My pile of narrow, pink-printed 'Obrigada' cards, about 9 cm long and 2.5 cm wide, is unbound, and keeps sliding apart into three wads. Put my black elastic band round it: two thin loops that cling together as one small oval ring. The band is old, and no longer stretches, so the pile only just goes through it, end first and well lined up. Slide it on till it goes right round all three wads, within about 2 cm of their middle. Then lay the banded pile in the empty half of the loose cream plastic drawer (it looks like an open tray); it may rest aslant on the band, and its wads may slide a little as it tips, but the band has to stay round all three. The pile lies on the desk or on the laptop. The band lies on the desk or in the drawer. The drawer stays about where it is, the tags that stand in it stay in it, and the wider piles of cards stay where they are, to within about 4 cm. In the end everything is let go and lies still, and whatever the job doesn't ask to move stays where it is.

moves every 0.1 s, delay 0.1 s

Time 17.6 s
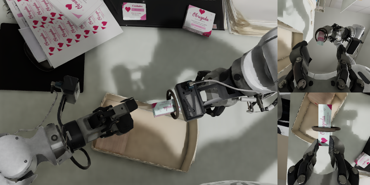C573 R558671289457589487471500596025e658614267 L529668285590503544495401515069e424612224

R505507473500510496490 L461495507
R504505481500506497490 L474497505
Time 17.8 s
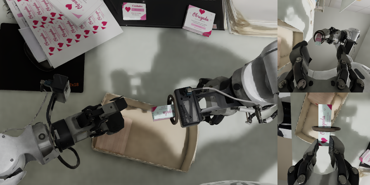C573 R559672284458590491479500598025e660614266 L522667285590502543495401516069e422609221

R504505483500506497490 L475497505
R505508481500510496490e504499496 L470493505
